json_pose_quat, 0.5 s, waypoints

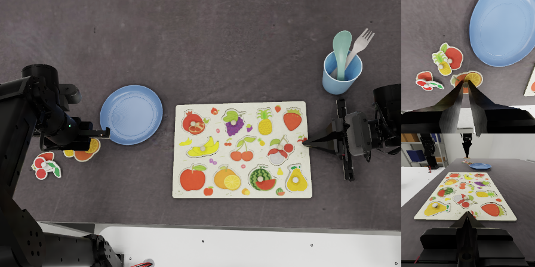R 266 -110 13, -3 93 -37, 100 3 0, 0. L 243 369 66, -1 1 -100, -2 -100 -1, 11. Camera -3 1 842, 33 14 -93, 4 -99 -13
{"right": {"position": [0.266, -0.110, 0.013], "rotation": [0.403, -0.577, -0.593, -0.391], "gripper": 0.000}, "left": {"position": [0.243, 0.369, 0.066], "rotation": [0.003, -1.000, 0.010, 0.003], "gripper": 0.011}}

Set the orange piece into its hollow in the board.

{"right": {"position": [0.266, -0.113, 0.005], "rotation": [0.391, -0.587, -0.598, -0.381]}, "left": {"position": [0.222, 0.245, 0.066], "rotation": [0.003, -0.973, 0.229, 0.003], "gripper": 0.000}}
